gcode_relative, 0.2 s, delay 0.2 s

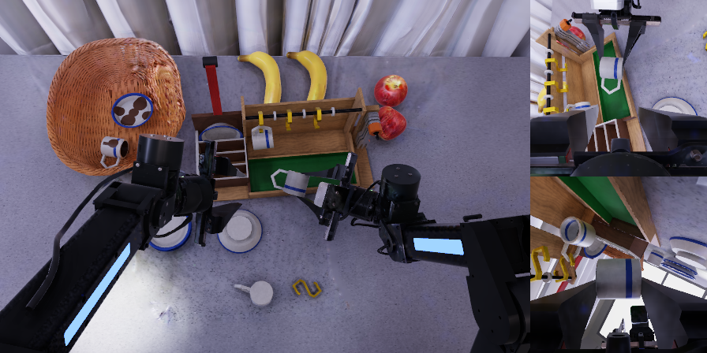R 437 -94 95, 49 81 -32, -83 34 -44, 44. L 411 35 163, 28 -66 -70, -83 20 -52, 51. Camera 156 18 804, 40 -5 -92, -9 -100 1

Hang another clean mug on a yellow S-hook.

T1 G91 G1 X0.2 Y-0.8 Z-0.8 A0.3 B0.2 C0.0 S0.0
T2 G91 G1 X3.0 Y-9.9 Z-7.0 A-0.2 B0.3 C-0.6 S55.3
